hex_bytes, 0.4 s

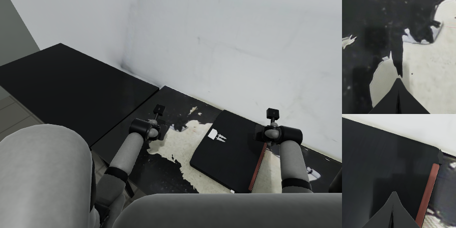R 407 635 467, 12 77 63, 97 6 -25, 0. L -55 634 488, 25 78 57, 92 -1 -39, 0. Base. Camera 708, 0 73 68, 100 1 0

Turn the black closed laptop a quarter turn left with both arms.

7778FA7AD83378B962FFF813A6A868677786888FFF800800803
